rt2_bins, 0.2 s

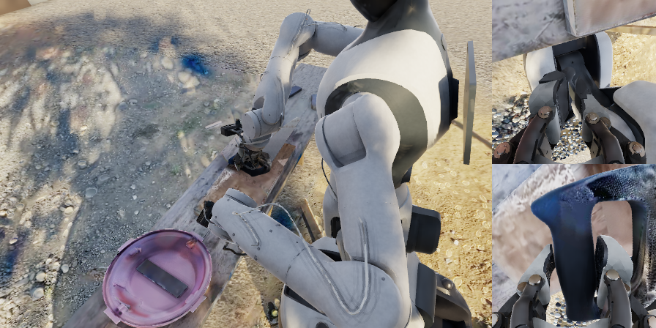R 344 52 132, 34 -14 -93, -50 -87 -5, 41. L 216 272 105, 11 -47 -88, -7 -88 46, 0. Camera -40 757 849, 35 -66 -66, -88 -47 0

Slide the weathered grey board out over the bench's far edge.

0 131 123 144 135 118 135 255 128 105 124 128 128 129 255
